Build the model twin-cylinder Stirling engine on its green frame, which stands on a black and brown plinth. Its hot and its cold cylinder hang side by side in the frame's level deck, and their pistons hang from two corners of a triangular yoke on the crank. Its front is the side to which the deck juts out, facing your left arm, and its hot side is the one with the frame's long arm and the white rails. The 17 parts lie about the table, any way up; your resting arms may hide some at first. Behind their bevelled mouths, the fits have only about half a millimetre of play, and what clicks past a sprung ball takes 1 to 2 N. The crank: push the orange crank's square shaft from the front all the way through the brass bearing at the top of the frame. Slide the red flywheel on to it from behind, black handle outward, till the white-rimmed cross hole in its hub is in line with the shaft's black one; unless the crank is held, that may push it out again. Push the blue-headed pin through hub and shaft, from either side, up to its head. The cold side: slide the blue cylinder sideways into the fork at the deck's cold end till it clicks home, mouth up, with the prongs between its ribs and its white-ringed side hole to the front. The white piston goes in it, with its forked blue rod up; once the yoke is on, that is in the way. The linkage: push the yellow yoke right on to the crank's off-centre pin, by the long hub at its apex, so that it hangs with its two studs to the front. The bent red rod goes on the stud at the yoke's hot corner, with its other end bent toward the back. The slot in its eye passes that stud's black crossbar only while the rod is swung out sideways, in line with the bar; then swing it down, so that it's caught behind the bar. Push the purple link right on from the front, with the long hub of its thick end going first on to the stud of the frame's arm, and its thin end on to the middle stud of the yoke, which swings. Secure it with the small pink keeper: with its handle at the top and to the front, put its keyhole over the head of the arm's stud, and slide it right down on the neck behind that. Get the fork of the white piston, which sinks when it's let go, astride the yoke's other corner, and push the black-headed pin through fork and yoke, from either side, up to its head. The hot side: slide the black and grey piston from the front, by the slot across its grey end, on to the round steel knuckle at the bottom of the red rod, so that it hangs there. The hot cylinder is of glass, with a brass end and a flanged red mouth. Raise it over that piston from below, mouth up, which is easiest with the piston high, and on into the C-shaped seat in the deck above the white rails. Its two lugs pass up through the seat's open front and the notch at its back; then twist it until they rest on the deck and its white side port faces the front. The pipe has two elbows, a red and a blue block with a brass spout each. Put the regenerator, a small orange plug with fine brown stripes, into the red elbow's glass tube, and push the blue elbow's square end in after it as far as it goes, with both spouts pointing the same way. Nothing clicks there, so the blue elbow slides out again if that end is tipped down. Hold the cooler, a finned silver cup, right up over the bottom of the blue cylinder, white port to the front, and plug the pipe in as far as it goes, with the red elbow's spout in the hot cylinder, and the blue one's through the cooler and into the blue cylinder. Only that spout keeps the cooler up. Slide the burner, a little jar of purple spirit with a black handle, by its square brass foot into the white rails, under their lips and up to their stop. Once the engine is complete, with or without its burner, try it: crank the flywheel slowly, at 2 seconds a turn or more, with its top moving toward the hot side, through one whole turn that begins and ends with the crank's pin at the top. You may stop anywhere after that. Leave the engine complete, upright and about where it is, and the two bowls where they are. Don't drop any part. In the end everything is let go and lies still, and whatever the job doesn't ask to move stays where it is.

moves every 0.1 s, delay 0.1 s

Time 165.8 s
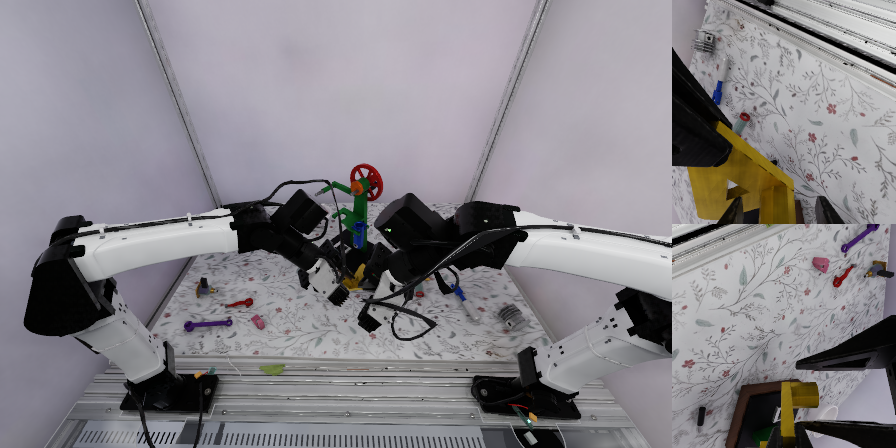C540 R513610326444579525425439526007 L505615332567574494432558455039

L487484500
L478474501
L471464501
R503504506498504505493 L477461502500496492500
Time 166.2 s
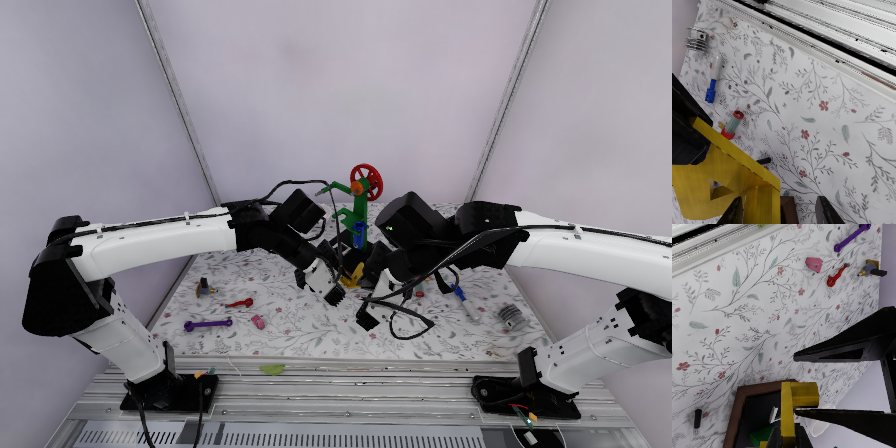C540 R512609326443578525427437527007 L502614332565576494431556454039

R507507510495507510493 L484465501500492486500
R509506513493510516493 L493474499499489481500
R509503516491512520493 L500483500497486478500
R503496514491512523493 L506481506497484475506
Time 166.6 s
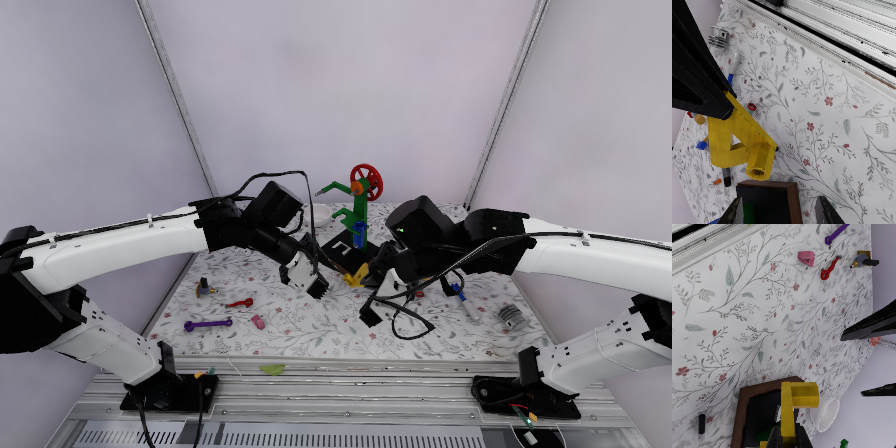C540 R515610329438574527434432534007 L495609331572570498439562451039

R499492511491511524493 L510476509498484472506
R497489508491511525493 L511471511499483471506
R498487507491511525493 L511468512500482470500
R498484507491511525493 L510466514500481470500
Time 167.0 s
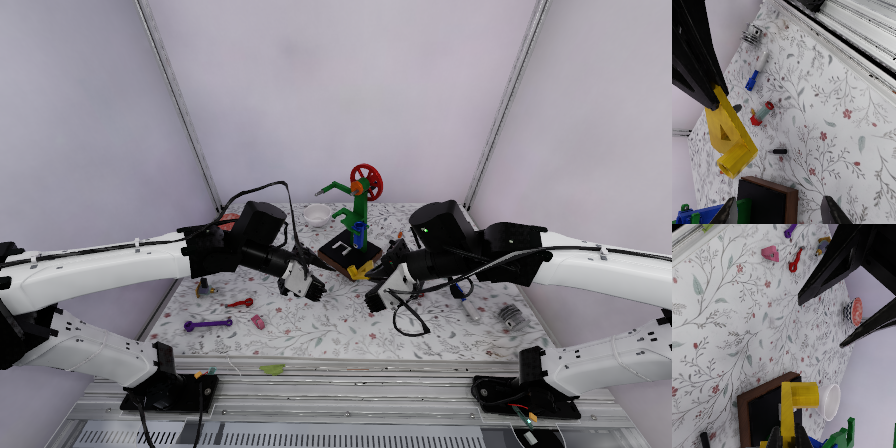C540 R516609331427561531455424546007 L495610332583556506458569440046

R498482507491512525493 L510466512501481470500
R498480507491512526493 L509465512501480469505
R498481507491513526493 L508464512500480469505
R499480507491513525493 L506463513500480468505
